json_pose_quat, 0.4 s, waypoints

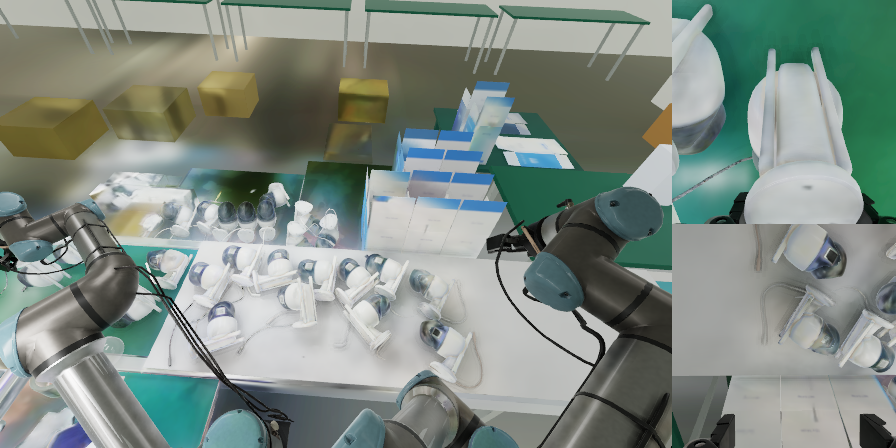R 378 -319 544, 49 2 -87, -1 100 1, 87. L 455 1128 250, 1 50 -87, -100 1 0, 72. Camera -103 70 1098, 69 3 -72, 6 -100 3
{"right": {"position": [0.378, -0.319, 0.544], "rotation": [0.252, -0.002, 0.968, 0.008], "gripper": 0.087}, "left": {"position": [0.455, 1.128, 0.250], "rotation": [0.183, -0.681, 0.685, 0.181], "gripper": 0.072}}

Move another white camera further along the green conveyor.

{"right": {"gripper": 0.088}, "left": {"position": [0.454, 1.130, 0.250], "rotation": [0.185, -0.681, 0.685, 0.180], "gripper": 0.032}}
